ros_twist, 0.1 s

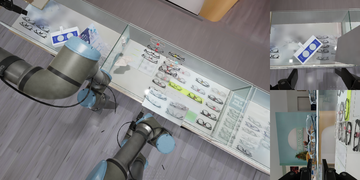R 124 -80 208, 100 2 0, 0 1 -100, 24. L 232 710 656, 34 0 -94, 0 -100 0, 88. Camera 82 -25 1207, 14 8 -99, 49 -87 0

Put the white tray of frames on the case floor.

right_twist: {linear: {x: 0.063, y: 0.001, z: -0.005}, angular: {x: 0.00, y: 0.00, z: 0.00}}
right_gripper: {position: 0.023}
left_twist: {linear: {x: 0.000, y: 0.000, z: 0.000}, angular: {x: 0.00, y: 0.00, z: 0.00}}
left_gripper: {position: 0.088}
